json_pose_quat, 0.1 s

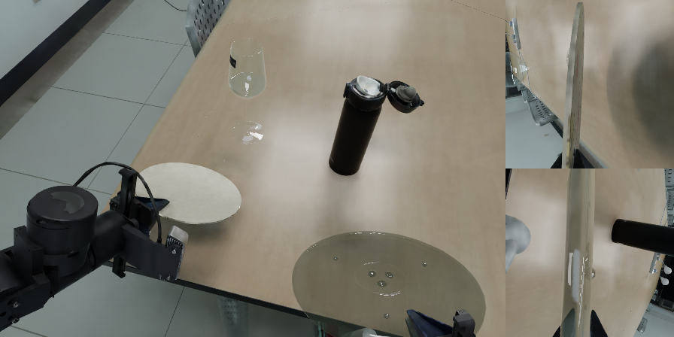R 230 -239 115, 82 29 -49, 46 16 87, 8. L 332 134 130, 82 -33 -47, -43 19 -88, 4. Camera 67 -56 593, 61 11 -78, 17 -98 0
{"right": {"position": [0.230, -0.239, 0.115], "rotation": [0.291, 0.497, 0.705, 0.414], "gripper": 0.008}, "left": {"position": [0.332, 0.134, 0.130], "rotation": [0.290, -0.476, 0.714, -0.424], "gripper": 0.004}}

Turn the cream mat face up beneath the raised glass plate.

{"right": {"gripper": 0.000}, "left": {"position": [0.351, 0.138, 0.156], "rotation": [0.283, -0.452, 0.723, -0.439], "gripper": 0.000}}
